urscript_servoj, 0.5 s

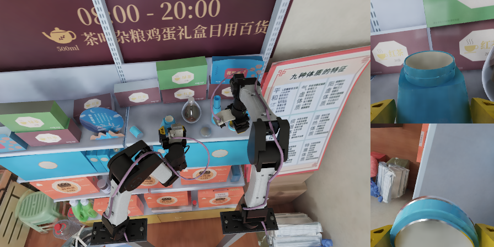R joints 0 110 97 -75 0 -106, 369 -250 82, 3 0 -100, 96 27 3, 60. L joints -49 117 39 81 -59 9, 373 30 86, 99 16 2, 16 -98 -12, 58. Camera -153 -19 867, 57 -2 -82, -7 -100 -3
servoj([0.0006, 1.9192, 1.6860, -1.3108, -0.0026, -1.8422]) # right
rq_move(93) # right
servoj([-0.8636, 2.0457, 0.6793, 1.4160, -1.0258, 0.1631]) # left
rq_move(99) # left

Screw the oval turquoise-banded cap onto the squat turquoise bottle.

servoj([0.1521, 1.7930, 1.6971, -1.4520, -0.0657, -1.9092]) # right
rq_move(204) # right
servoj([-1.1058, 1.9323, 0.5326, 1.4873, -1.1226, 0.2011]) # left
rq_move(209) # left
